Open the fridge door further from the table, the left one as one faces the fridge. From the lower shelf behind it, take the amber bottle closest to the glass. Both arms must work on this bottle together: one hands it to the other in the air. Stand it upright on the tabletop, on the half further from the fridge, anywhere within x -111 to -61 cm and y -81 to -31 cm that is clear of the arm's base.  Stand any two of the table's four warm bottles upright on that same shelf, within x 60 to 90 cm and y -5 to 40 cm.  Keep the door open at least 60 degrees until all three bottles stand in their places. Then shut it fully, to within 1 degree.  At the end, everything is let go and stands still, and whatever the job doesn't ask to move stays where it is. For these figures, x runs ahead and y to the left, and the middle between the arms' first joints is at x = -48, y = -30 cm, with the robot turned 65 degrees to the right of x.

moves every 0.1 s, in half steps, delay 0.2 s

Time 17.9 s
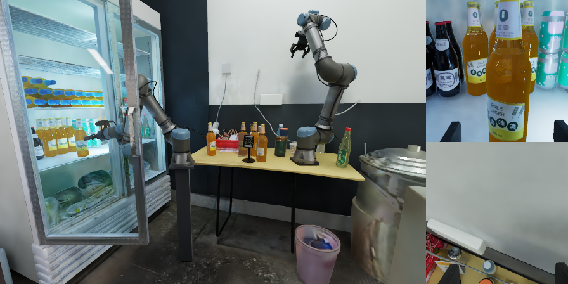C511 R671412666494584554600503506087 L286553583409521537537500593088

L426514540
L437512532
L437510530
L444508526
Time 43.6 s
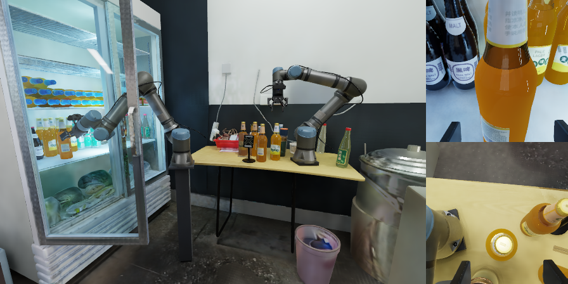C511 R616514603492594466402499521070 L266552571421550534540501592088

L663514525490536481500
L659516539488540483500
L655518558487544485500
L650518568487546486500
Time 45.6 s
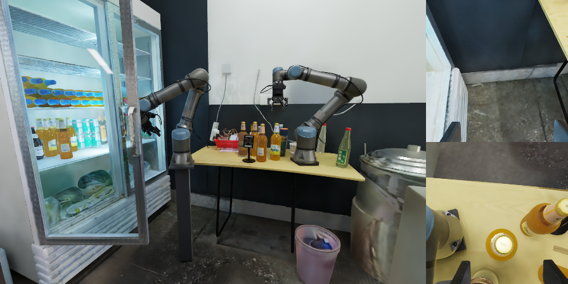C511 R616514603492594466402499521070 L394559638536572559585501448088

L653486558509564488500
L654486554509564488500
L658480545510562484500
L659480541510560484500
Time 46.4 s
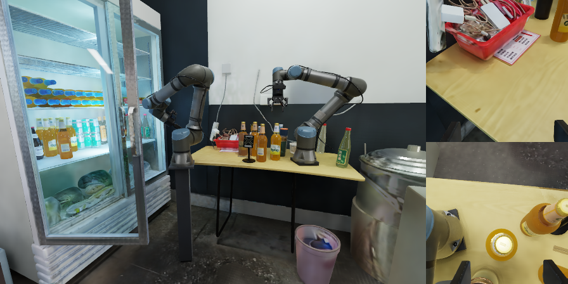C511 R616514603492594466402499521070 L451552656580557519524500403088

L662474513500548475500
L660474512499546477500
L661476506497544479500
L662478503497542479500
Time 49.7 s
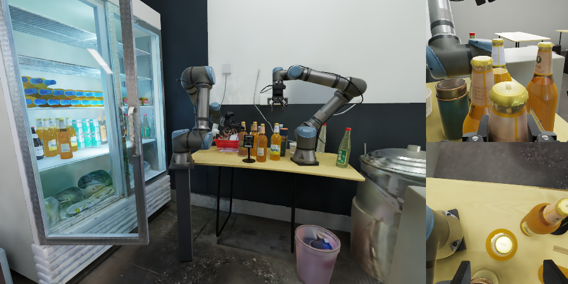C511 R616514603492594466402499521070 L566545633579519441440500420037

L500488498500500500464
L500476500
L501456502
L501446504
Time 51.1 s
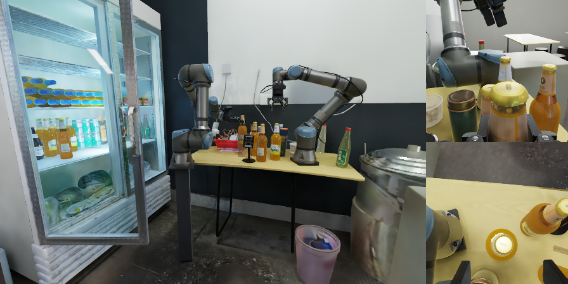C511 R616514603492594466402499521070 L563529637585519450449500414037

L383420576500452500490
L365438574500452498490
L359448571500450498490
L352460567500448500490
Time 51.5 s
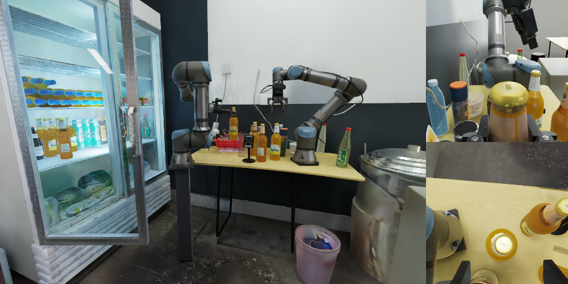C511 R616514603492594466402499521070 L542514651595519478477500403037

L350466564500446500490
L345474561500444500490
L344478559500444500490
L343482554500442500490
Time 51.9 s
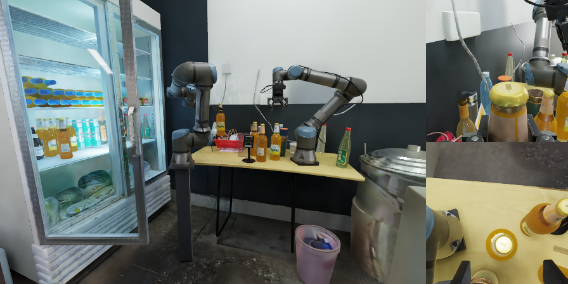C511 R616514603492594466402499521070 L515507663598519510510500401037

L341484552500440500490
L339486543500436500490
L336484540500436500490
L334484530500436500490
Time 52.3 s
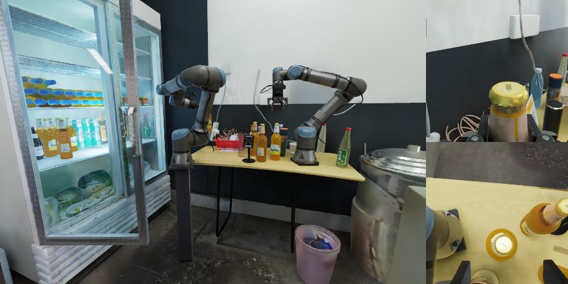C511 R616514603492594466402499521070 L487504672587519545546500411037

L331484525500436500490
L330484512500436500490
L330482504500436500490
L332480490500436500490
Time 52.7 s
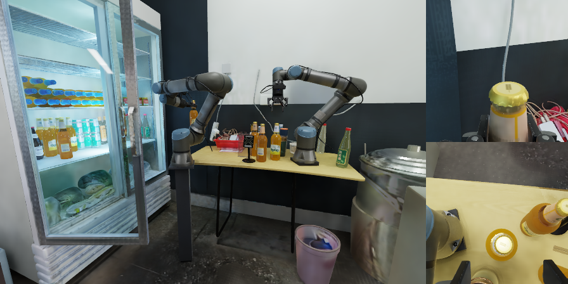C511 R616514603492594466402499521070 L457501677562520576577500436037

L332478480500436498490
L335478466502436499490
L337476458502438500490
L341474445500438500490
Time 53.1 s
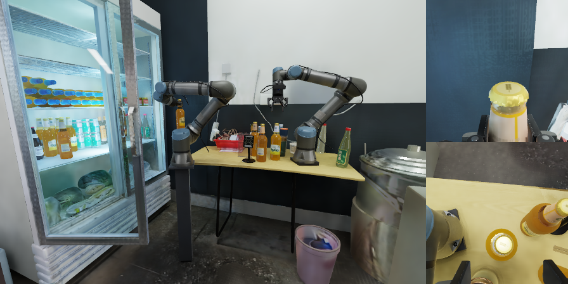C511 R616514603492594466402499521070 L430498674533520592594500467037

L345472435500438500490
L351472420500438500490
L356472413500440500490
L363472403500442500490
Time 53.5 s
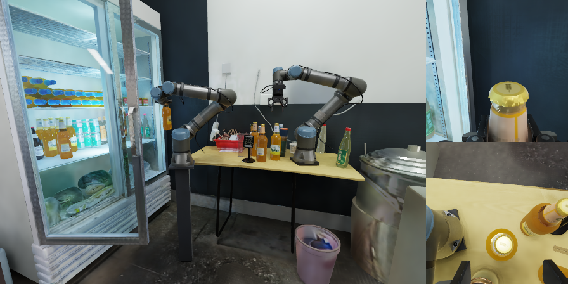C511 R616514603492594466402499521070 L399493662490520598600500510037

L369472396500442500490
L376476385502442500490
L381478378502444500490
L392486371502448500490
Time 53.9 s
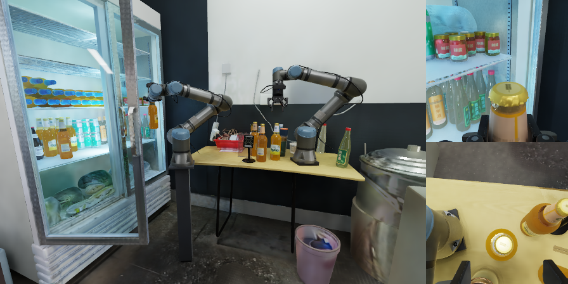C511 R616514603492594466402499521070 L375489644456520588589500545037

L397492366500450500490
L409502375500456500490
L419510385500462500490
L436516408500472500490
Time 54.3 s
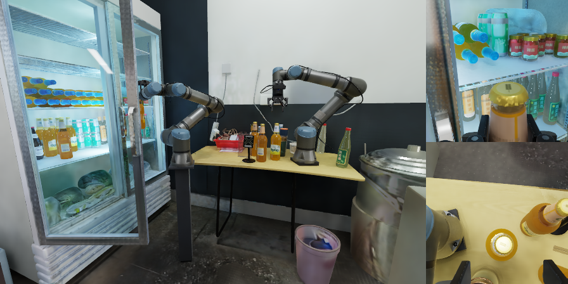C511 R616514603492594466402499521070 L356487620431520569571500571037

L444520418500476500490
L452522435500482500490
L453524439502484500490
L456526446502486500490
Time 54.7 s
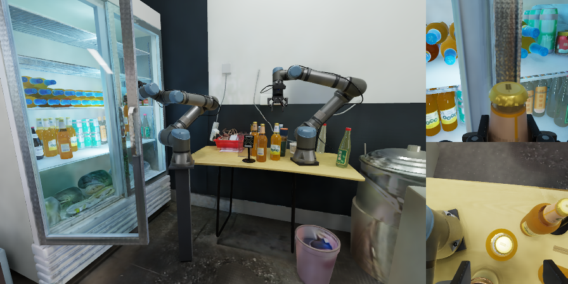C511 R616514603492594466402499521070 L345490605420520557558500581037

L457530448502488500490
L454532454500488500490
L453534458500490500490
L446540460500490498490
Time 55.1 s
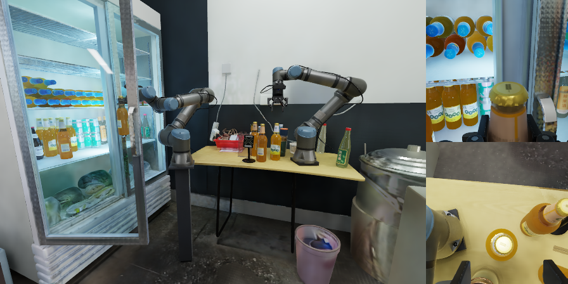C511 R616514603492594466402499521070 L337495595416519551552501586037

L442546461500490498490
L428554466500490498490
L421560470502490500490
L399574484502490500490
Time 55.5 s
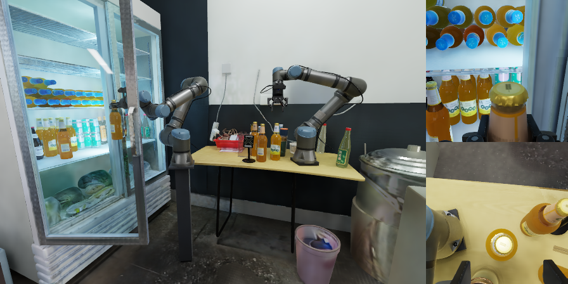C511 R616514603492594466402499521070 L328502589413520545546500589037

L386584495500490500490
L370586511500490500490
L366580517500492500490
L364556533
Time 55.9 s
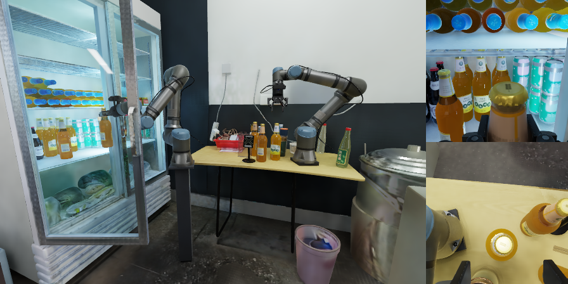C511 R616514603492594466402499521070 L307517586410520539540500592037

L366534541
L377512548
L386510546
L408512539
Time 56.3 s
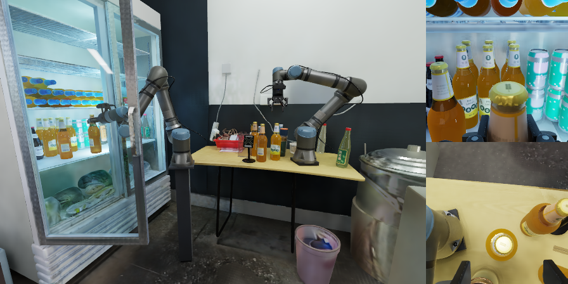C511 R616514603492594466402499521070 L286525592409520537538500593037

L424514533
L444516526
L452516521
L472512512
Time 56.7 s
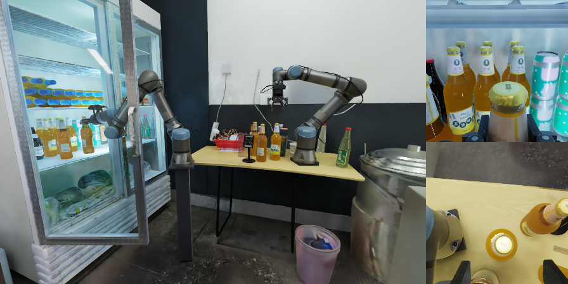C511 R616514603492594466402499521070 L268528599409520537538500592037

L486506505
hold
hold
L500500502
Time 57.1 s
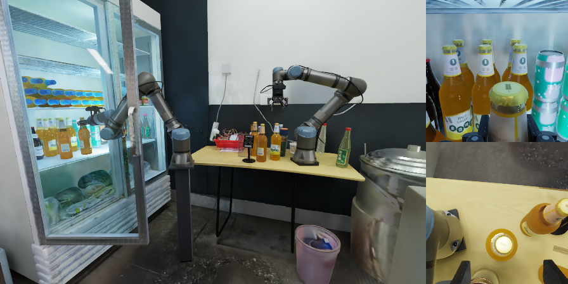C511 R616514603492594466402499521070 L265529600409520537538500592037

L500502502
L500504502
L500504500
L500504500
L500506500
L500508500
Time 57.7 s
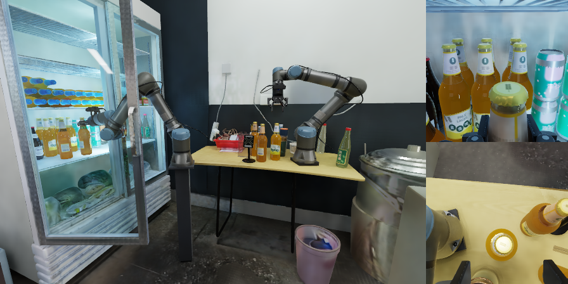C511 R616514603492594466402499521070 L265530600409519537538500592037

L500506500
hold
L500504500
L500506500
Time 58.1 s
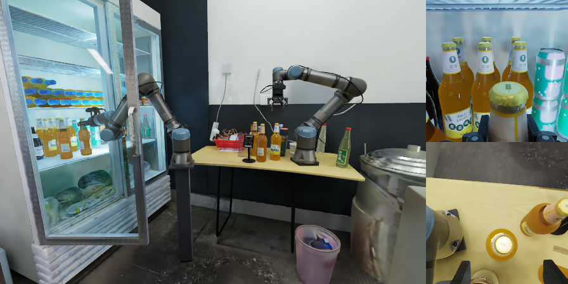C511 R616514603492594466402499521070 L265531600409519537538500592037

L500508500
L500508500
L500510500
L500500500
L500500500500500500490
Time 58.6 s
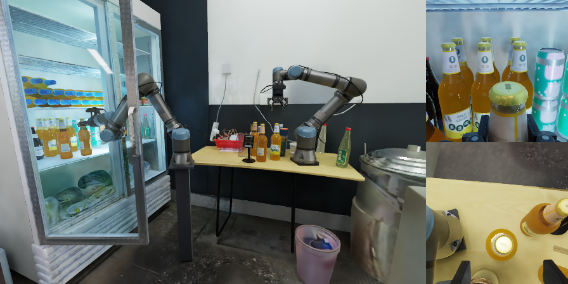C511 R616514603492594466402499521070 L265531601409519538538500592037

L500498500
hold
hold
hold
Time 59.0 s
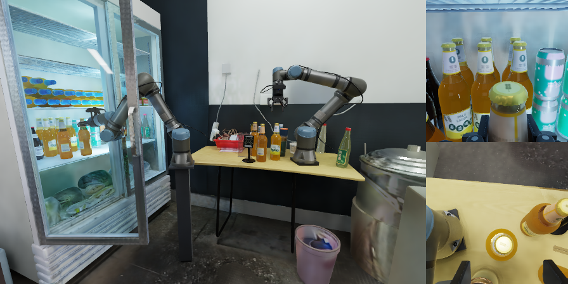C511 R616514603492594466402499521070 L265531601409519537538500592037

L500498500500500500540
L502498500500500500540
L511498497500500500540
L521500491500500500540
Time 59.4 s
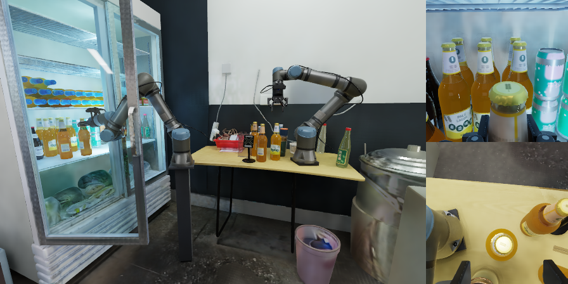C511 R616514603492594466402499521070 L265531601409519537538500592042

L549500477500500500528
L572498468500500500515
L604494455499498496500
L620494449498496493500
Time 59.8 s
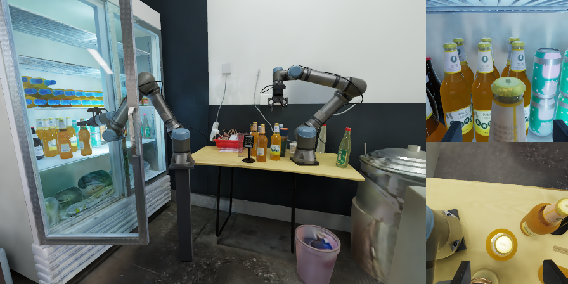C511 R616514603492594466402499521070 L272530598409518538538500592088

L628494441493492480500
L624498440487488468500
L615496442485488461491
L609500442486490464491
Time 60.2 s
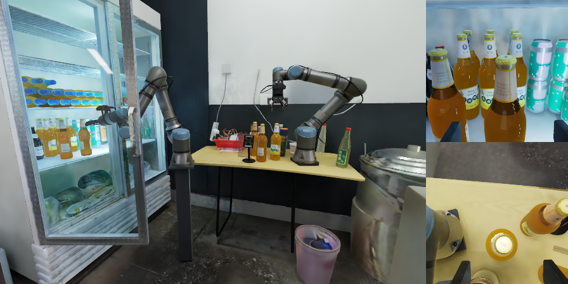C511 R616514603492594466402499521070 L294529588410530533535500594088

L600500444489494469484
L598500446490496473493
L593498449492498475487
L591498448494498476493
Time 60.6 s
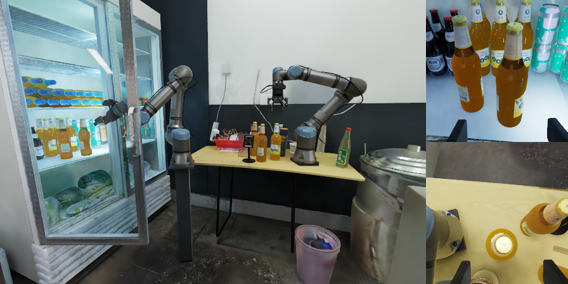C511 R616514603492594466402499521070 L313529578417550526530500595071

L590498450493500478487
L588496451493500478493
L588494451493502480486
L590494452495500480493
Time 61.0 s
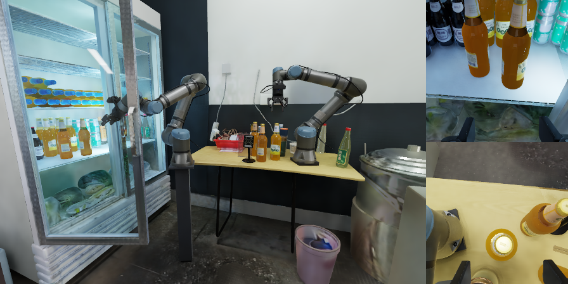C511 R616514603492594466402499521070 L329528569425562523530500595058

L594494451495502480486
L596492453493502480493
L603490451493502480484
L609490450493502480491
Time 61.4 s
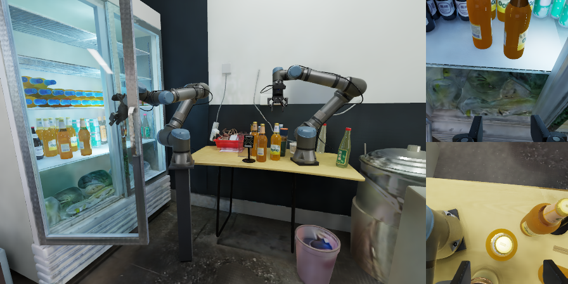C511 R616514603492594466402499521070 L346527561434572522531500595043

L622484445491502477480
L634480442490502475488
L645474439490502473475
L649472438492502473486
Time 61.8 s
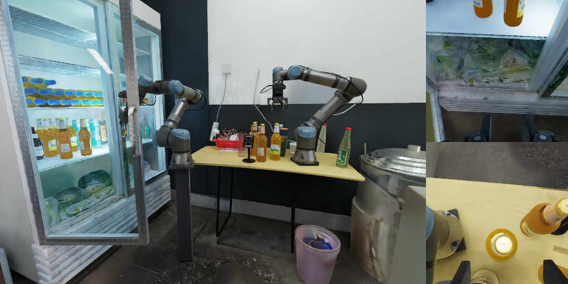C511 R616514603492594466402499521070 L367524552445582518532501595022

L648466433494500476480
L647462429493500480493
L640456423496500485493
L637454418497500489500
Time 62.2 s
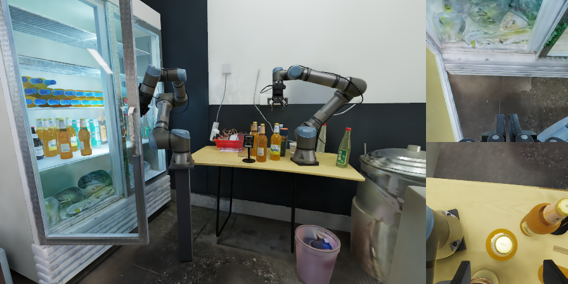C511 R616514603492594466402499521070 L394519540459590514532500595001

L631452411499502496500
L628452406500504500500
L613452392504510509500
L603452381507514514500
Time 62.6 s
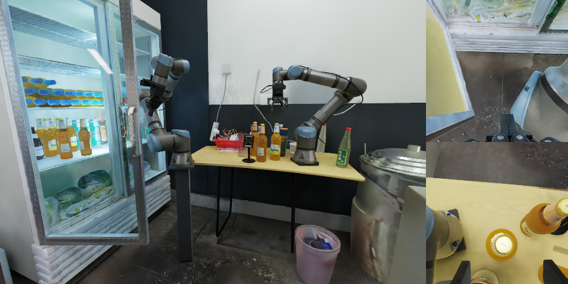C511 R616514603492594466402499521070 L417510524463592513534501594001

L571452363509524521500
L548454355513528524500
L498458349516538527500
L471460351518542527500
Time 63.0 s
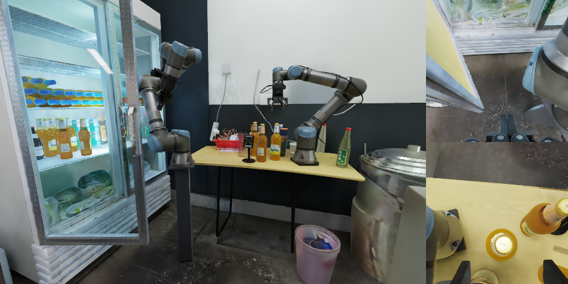C511 R616514603492594466402499521070 L432501501456587522545500589001

L424466366520554528500
L403468382522558526500
L393478422523562522500
L405484450521560515500
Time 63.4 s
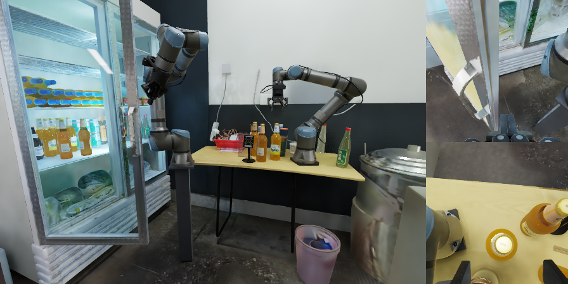C511 R616514603492594466402499521070 L422494476452575546570500571001

L431494496516550510500
L451498517511540507500
L476500539507522504500
L488502542504512501500
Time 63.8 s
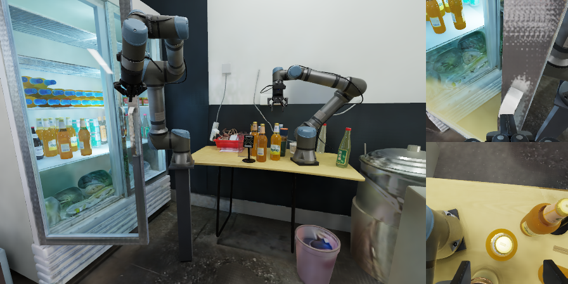C511 R616514603492594466402499521070 L408492472465565567589500546001

L499502531
L501502515
hold
hold
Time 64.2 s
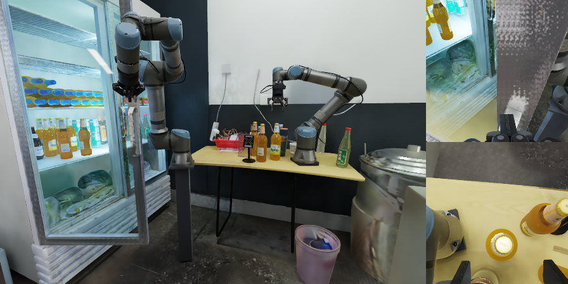C511 R616514603492594466402499521070 L406492477469564570591500541001

hold
L500500508500502500500
L500498518500506500500
L500498525
L500498525500500500500
L501500523
L503498523500494500500
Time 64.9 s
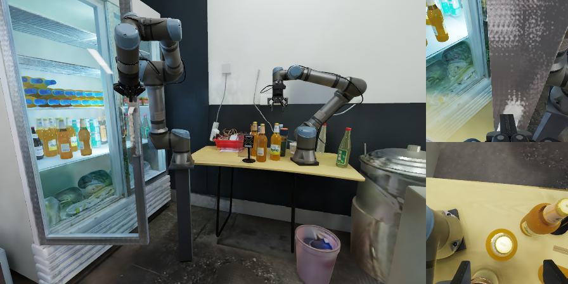C511 R616514603492594466402499521070 L406492481470564571592500539001

L501498523
L501498523
L500500527500502500500
L501500531500506500500
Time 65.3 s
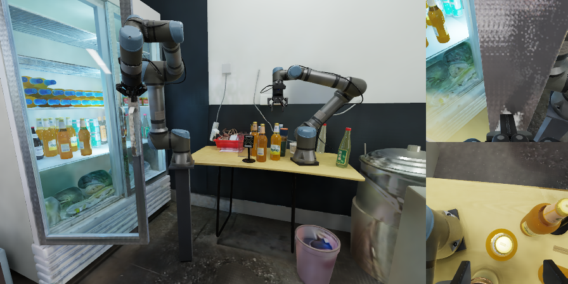C511 R616514603492594466402499521070 L407492485469564570591500541000

L499500545500512500500
L497498553500516500500
L495498571500522500500
L493498579500526500500
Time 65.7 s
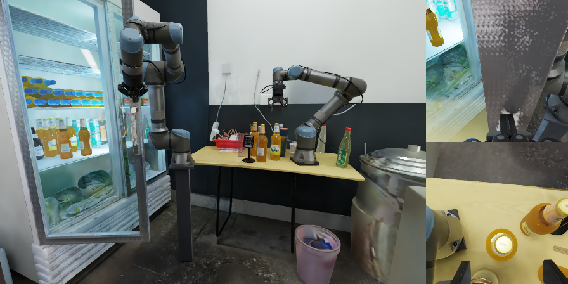C511 R616514603492594466402499521070 L406492492473564572594500535000

L486500598500532500500
L485500605498534501500
L478498616500534502500
L476498616500532500500
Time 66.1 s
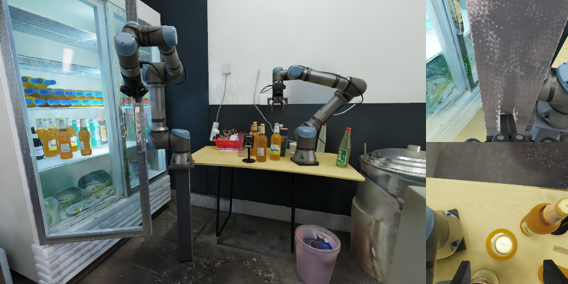C511 R616514603492594466402499521070 L405492508486564576598500518000

L469498618500532498500
L466500615498532500500
L459498616500526500500
L456500613500518500500
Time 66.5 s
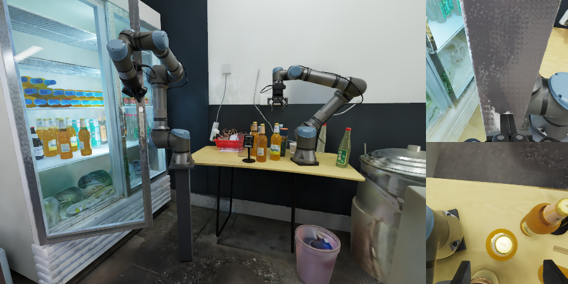C511 R616514603492594466402499521070 L400492529502564576600500497000

L452498612500500500500
L451500609500488500500
L447498607500480500500
L443500606500482500500
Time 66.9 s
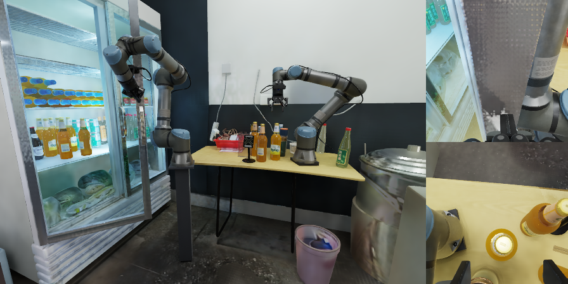C511 R616514603492594466402499521070 L391491549505564576600500494000

L438500602500482500500
L434500601500482500500
L429498598500480500500
L427498595500480500500
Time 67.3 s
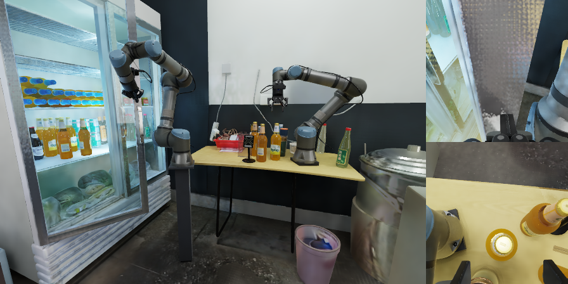C511 R616514603492594466402499521070 L381492567496564577600500505000

L422500590500480500500
L421500588500482500500
L416500584500476500500
L416498584500472500500
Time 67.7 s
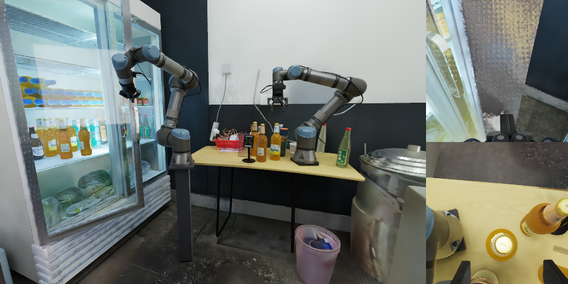C511 R616514603492594466402499521070 L367492584487564575598500517000

L411498579500466500500
L409498577500466500500
L414500565502468500500
L419498561502470500500
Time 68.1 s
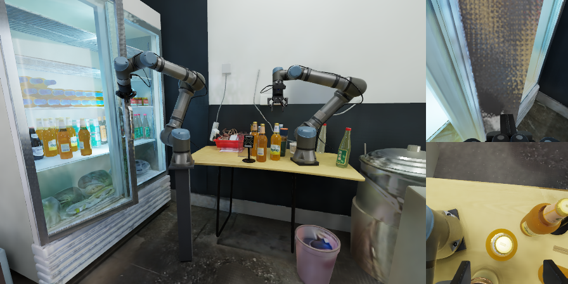C511 R616514603492594466402499521070 L351491598472565571593500536000

L431498547502476500500
L436498542500478500500
L449500531500484500500
L456502526500484500500
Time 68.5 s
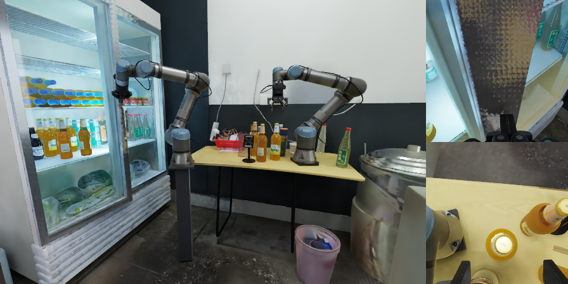C511 R616514603492594466402499521070 L337491607461564566586501551000

L469502517500490498500
L476502515500490498500
L479500511500494500500
L478498513500492500500
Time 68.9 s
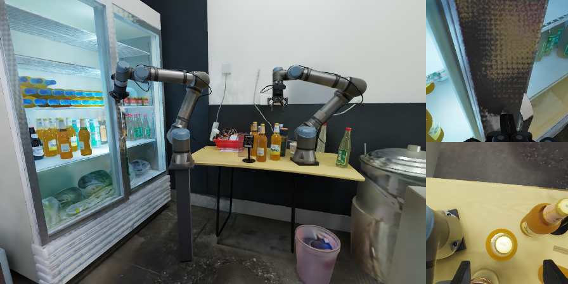C511 R616514603492594466402499521070 L331492611456565563582500557000

L477500511500494500500
L479500511500492500500
L486498507
L495500505
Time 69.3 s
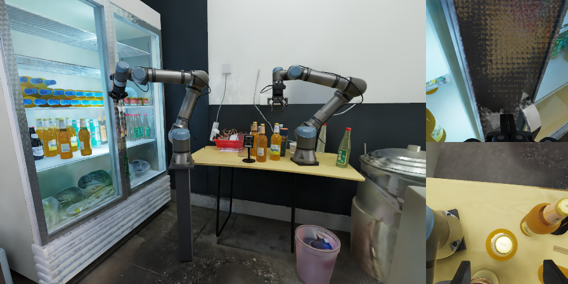C511 R616514603492594466402499521070 L327491613453564560579501561000

hold
hold
L524498479500500498516
L549494460500500498516
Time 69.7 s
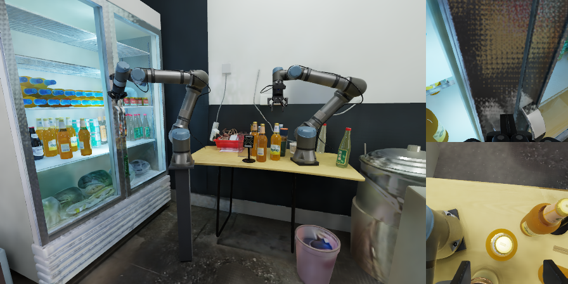C511 R616514603492594466402499521070 L326491613452564560579501562000

L574488440500500500532
L579486439500500500519
L567488446500500500526
L552490457500500500512
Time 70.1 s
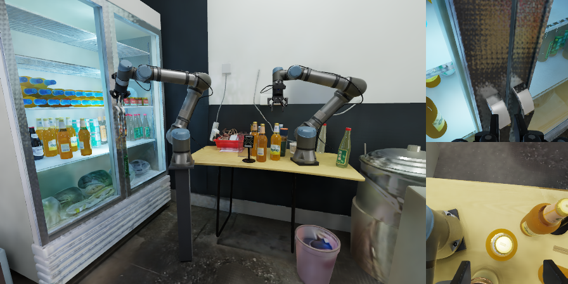C511 R616514603492594466402499521070 L337490605453565560579500562032

L526494478500500502509
L511496490
hold
hold
